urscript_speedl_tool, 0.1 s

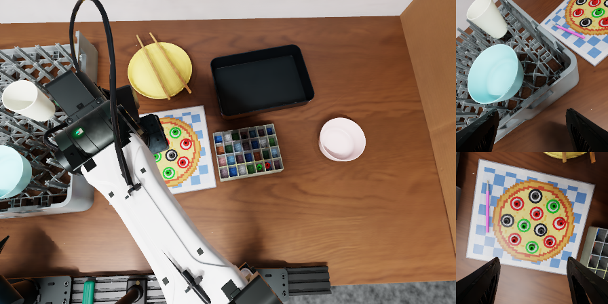R -164 514 165, -9 95 31, 93 -3 36, 59. L -426 500 -18, 9 65 75, 82 38 -43, 59. Camera 699, 2 96 27, 100 -2 0

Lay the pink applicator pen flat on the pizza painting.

speedl(in_tool([-0.010, 0.026, -0.014, 0.03, -0.11, 0.00]), a=5) # right
rq_move(87) # right
speedl(in_tool([0.000, 0.000, 0.000, 0.00, 0.00, 0.00]), a=5) # left
rq_move(87) # left
